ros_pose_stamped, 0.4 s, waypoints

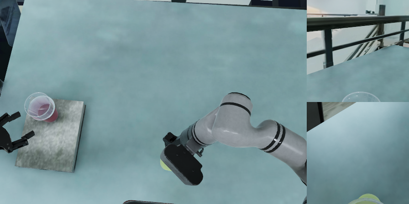R 256 -31 125, -8 30 -95, 63 75 18, 3. L 285 362 183, 66 -69 -30, -72 -70 2, 63. Camera 126 6 963, 30 2 -95, 7 -100 0
right_pose: {position: {x: 0.2557, y: -0.0315, z: 0.1247}, orientation: {x: -0.326, y: -0.933, z: -0.129, w: 0.087}}
right_gripper: {position: 0.0032}
left_pose: {position: {x: 0.2851, y: 0.3618, z: 0.1828}, orientation: {x: 0.746, y: -0.308, z: 0.540, w: 0.238}}
left_gripper: {position: 0.0629}

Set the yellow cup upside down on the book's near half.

right_pose: {position: {x: 0.2579, y: 0.0002, z: 0.1514}, orientation: {x: -0.303, y: -0.878, z: -0.334, w: 0.162}}
right_gripper: {position: 0.0000}
left_pose: {position: {x: 0.2744, y: 0.3044, z: 0.2143}, orientation: {x: 0.677, y: -0.407, z: 0.516, w: 0.330}}
left_gripper: {position: 0.0641}
